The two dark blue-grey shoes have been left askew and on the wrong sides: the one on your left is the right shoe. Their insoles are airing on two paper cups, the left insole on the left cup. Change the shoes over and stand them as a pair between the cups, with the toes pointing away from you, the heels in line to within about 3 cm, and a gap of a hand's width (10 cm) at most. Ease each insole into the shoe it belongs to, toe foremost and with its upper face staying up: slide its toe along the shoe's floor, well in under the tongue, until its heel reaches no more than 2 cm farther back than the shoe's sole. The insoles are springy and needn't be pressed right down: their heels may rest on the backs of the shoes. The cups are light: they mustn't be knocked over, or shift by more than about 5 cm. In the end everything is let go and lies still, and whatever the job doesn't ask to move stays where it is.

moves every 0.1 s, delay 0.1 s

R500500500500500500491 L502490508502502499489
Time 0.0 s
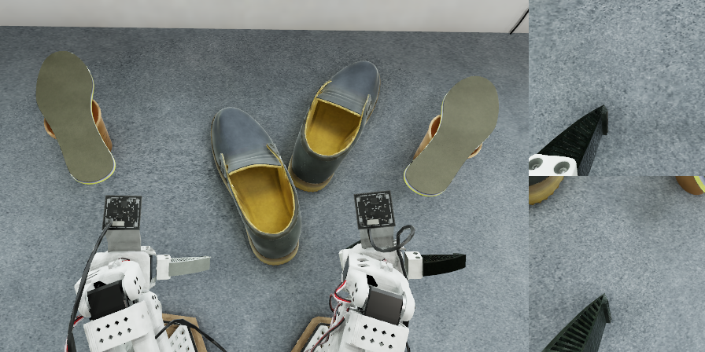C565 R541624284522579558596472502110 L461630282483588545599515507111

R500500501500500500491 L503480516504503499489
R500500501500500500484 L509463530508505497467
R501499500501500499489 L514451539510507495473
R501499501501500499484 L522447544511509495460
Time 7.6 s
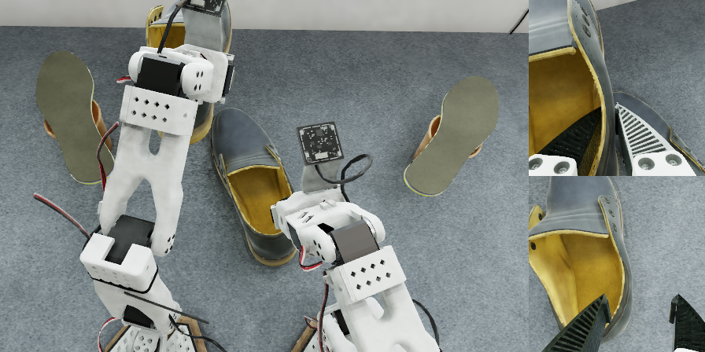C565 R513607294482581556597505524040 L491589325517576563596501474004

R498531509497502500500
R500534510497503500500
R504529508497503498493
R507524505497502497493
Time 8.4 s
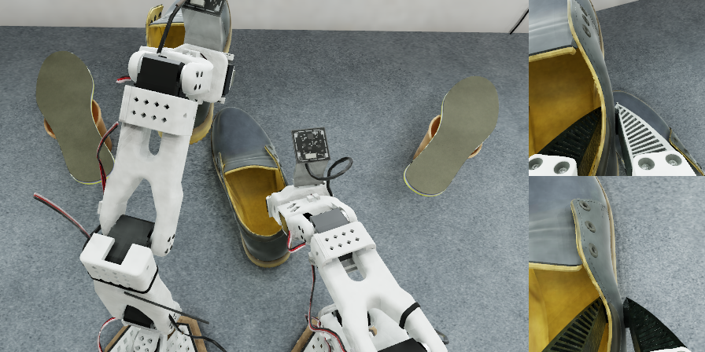C565 R513622301484581556598507518007 L491589325517576563596501474004

R500501499500499499494
R500502499499499499494
hold
hold
hold
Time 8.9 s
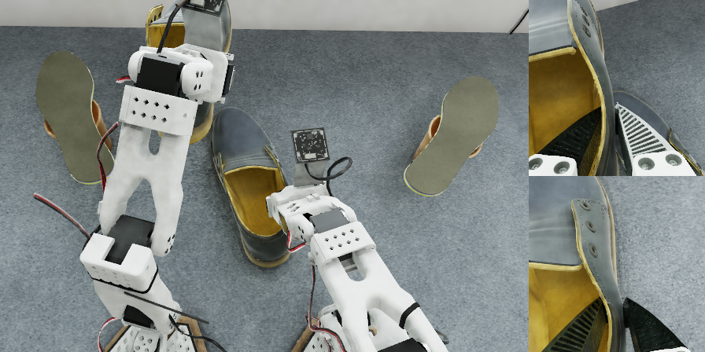C565 R513622301484581556598506518007 L491589325517576563596501474004

hold
R502489502501501500494
R505478504501503500494
R519474520502512499494 L502507500500501500497
R532470539506520500494 L503515501
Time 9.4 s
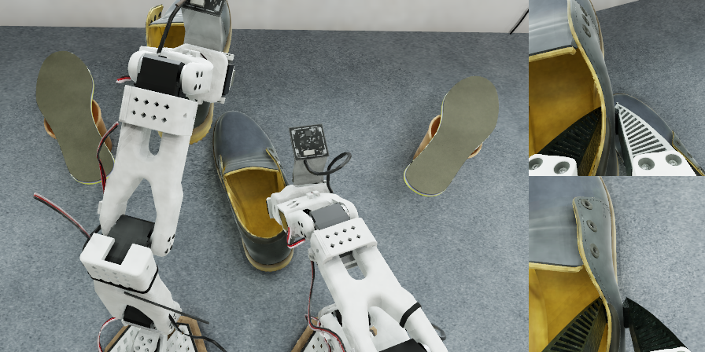C565 R515619301488586550599504516007 L491590326517575563596501473004

R543477549506526502495 L505530501500503501497
R544483549506526503495 L506540502501504502497
R537495541504520503495 L506547502500504503497
R532503534504516502495 L504549503499503502497
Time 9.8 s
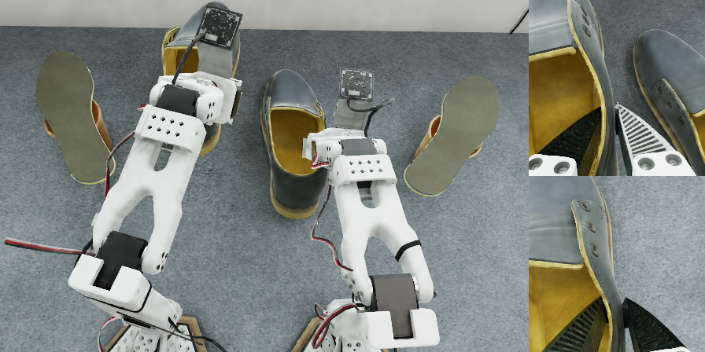C565 R529616316503586552599504488007 L494602326518575563595502470004

R519508523505509501495 L502540503500502502497
R512509516507506501495 L502535502499502502497
R508509507505504501495 L501529500
R506511504503504501495 L500523499
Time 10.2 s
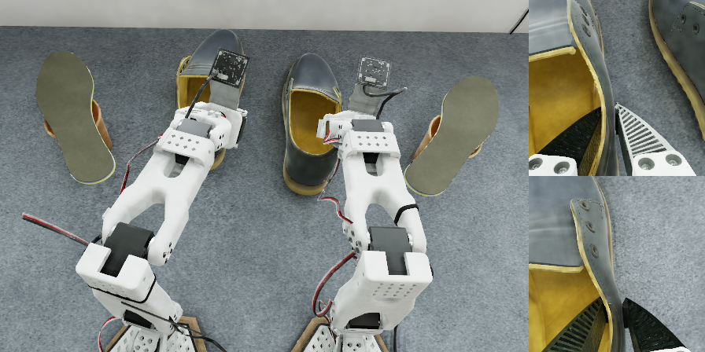C565 R534621324506584555598506480007 L495618327519575564595504468004

R506505502502504501495 L500520499
R506500502502503501495 L499518499
R506500501502503501495 L499512498
R506500501502504501495 L499508497
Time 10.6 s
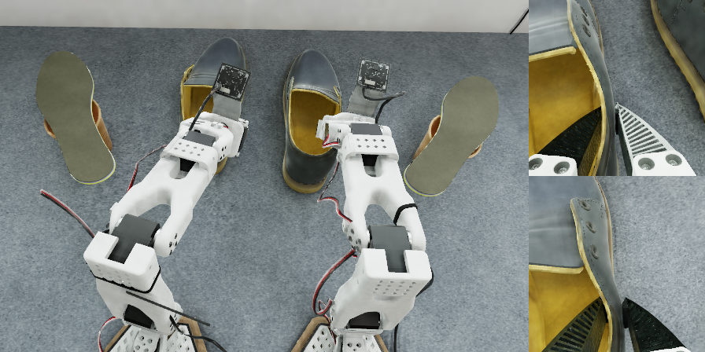C565 R534622325506583556598506480006 L495622328519573565594504467004

R506499502502503501495 L499507497
R506499502502503501495 L499507497
R506500501502503501495 L499507497
R505500501501503501495 L499507497
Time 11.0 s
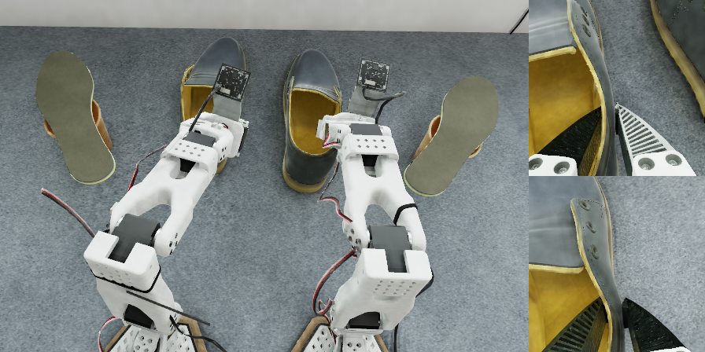C565 R534622325506582557598506480006 L495622328519573565594504467004

R504500500 L499507497
R504500500 L499506497
R503500500 L499505498
R503500500 L499504498
